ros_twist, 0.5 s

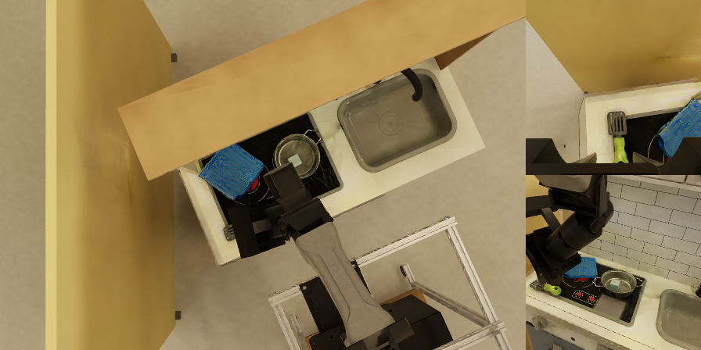R 303 105 57, 6 70 -72, 99 -14 -5, 45. Camera 346 70 1032, 5 -2 -100, -40 -92 0

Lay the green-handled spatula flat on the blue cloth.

twist: {linear: {x: -0.001, y: 0.005, z: -0.005}, angular: {x: 0.00, y: -0.01, z: -0.07}}
gripper: {position: 0.046}
